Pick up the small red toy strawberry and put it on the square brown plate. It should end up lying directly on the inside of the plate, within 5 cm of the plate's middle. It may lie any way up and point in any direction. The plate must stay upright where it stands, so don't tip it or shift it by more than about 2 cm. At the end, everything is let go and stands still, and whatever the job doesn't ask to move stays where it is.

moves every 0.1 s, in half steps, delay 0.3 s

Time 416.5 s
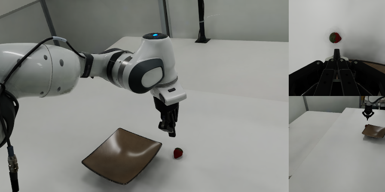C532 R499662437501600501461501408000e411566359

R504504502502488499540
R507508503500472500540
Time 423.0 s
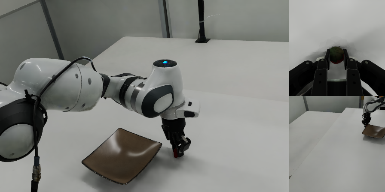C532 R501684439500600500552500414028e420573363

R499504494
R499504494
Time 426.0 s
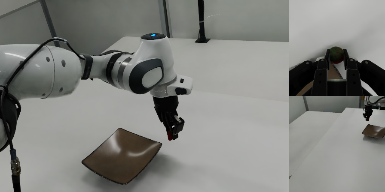C532 R498661437503600500551499414028e411565357

R390488484
R393494489
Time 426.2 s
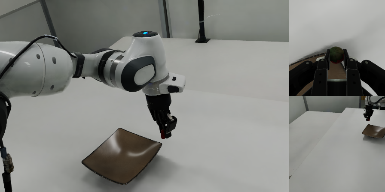C532 R490660437502600499551498414028e407562355

R397500492
R400504492505500501490
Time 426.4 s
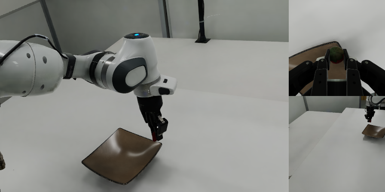C532 R483660435500600497551497414028e403560353

R401508494507500500490
R405514494507500500490
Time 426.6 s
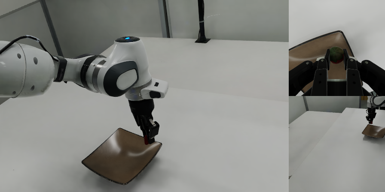C532 R478662434500600497551497414028e400558352

R411516495507500503490
R433506498507500503490
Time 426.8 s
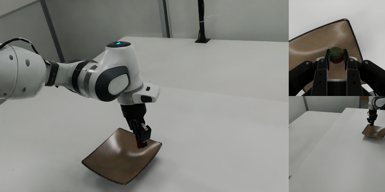C532 R471664433501600497551497414028e397556350

R448506503507500503490
R458506508508502502490
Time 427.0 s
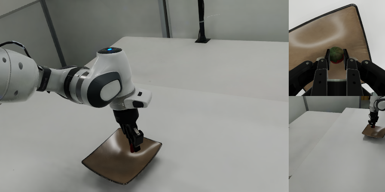C532 R463668432501600497552497414028e394555348

R464508510507502503490
R468502512507502503490
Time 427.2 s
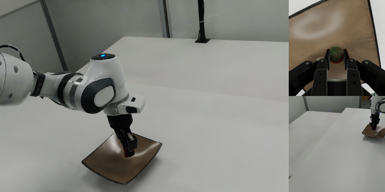C532 R460671431501600497552497415028e392554347

R475498513507502503490
R481494516507502503490
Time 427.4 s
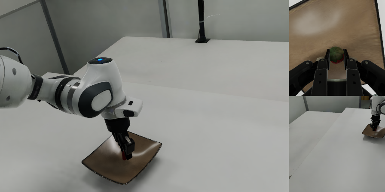C532 R458672430501600497552497415028e392554347

R485494518507500503490
R488494519507500503490
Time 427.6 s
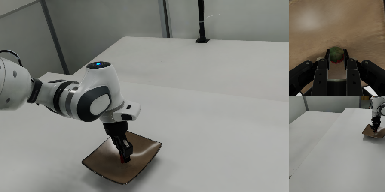C532 R456675430501600497552497414028e392554347

R489494521507500503490
R492494521507500503490
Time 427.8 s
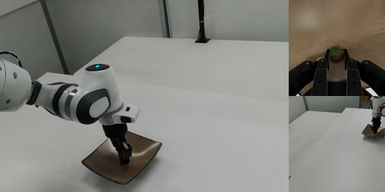C532 R455677429501600497551497414028e392554347

R492496521507500503490
R493494523505500504490
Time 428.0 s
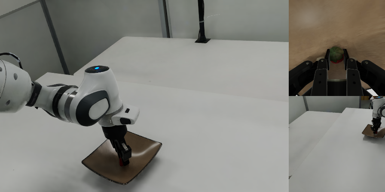C532 R455677429501600497552497414028e392554347

R492494521
R492494521
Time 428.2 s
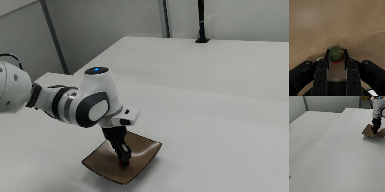C532 R455678429501600498552497414028e392554347

R492492521
R492492521
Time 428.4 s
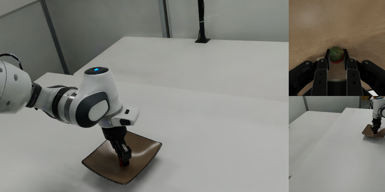C532 R455678429501600498552497414028e392554347

R492492521
R493494520
R498492515
R504492511
R509492507
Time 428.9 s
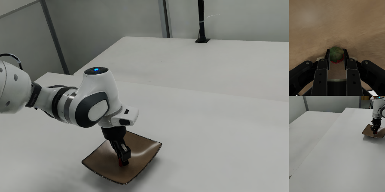C532 R453678431500600499551499414028e391554347

R509494504
R507496500
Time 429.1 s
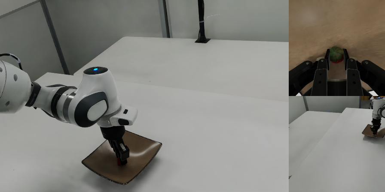C532 R453678431500600499551500414028e392554347

R503498498
hold
